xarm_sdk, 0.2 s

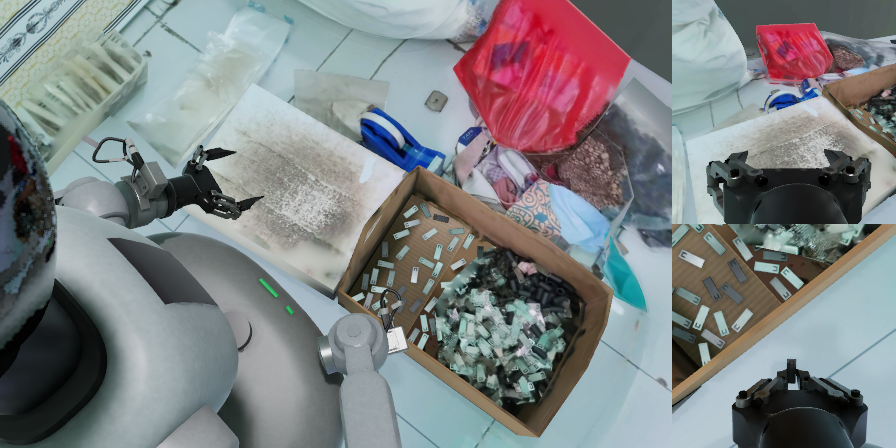R 249 -152 17, 7 -3 -100, -43 -90 0, 11. L 291 211 233, 79 -12 -61, -16 -99 -1, 97. Camera 140 -198 1355, 18 20 -96, 75 -66 0
right.set_servo_cartesian([249.4, -152.3, 17.0, -179.8, -4.0, -25.4])
right.set_gripper_position(99)
left.set_servo_cartesian([291.2, 210.6, 232.6, -179.5, -52.7, -9.7])
left.set_gripper_position(850)

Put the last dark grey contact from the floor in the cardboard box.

right.set_servo_cartesian([249.5, -152.2, 48.8, -179.8, -4.1, -25.4])
right.set_gripper_position(1)
